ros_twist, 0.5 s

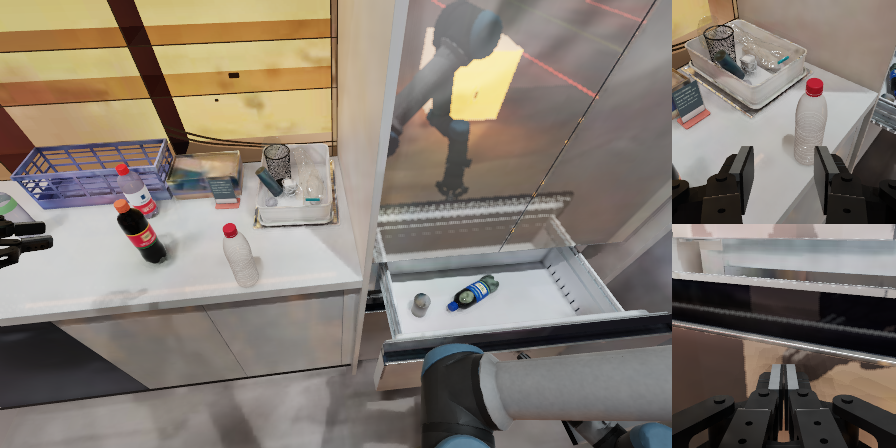R 229 -581 221, 91 39 -15, 39 -92 0, 1. L 385 389 683, 53 -67 -52, -79 -62 0, 35. Camera -8 -58 1094, 66 -8 -75, -12 -99 0

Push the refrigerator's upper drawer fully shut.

right_twist: {linear: {x: 0.220, y: -0.003, z: -0.001}, angular: {x: 0.01, y: -0.03, z: 0.05}}
right_gripper: {position: 0.000}
left_twist: {linear: {x: 0.001, y: 0.000, z: 0.000}, angular: {x: 0.00, y: 0.00, z: 0.00}}
left_gripper: {position: 0.035}
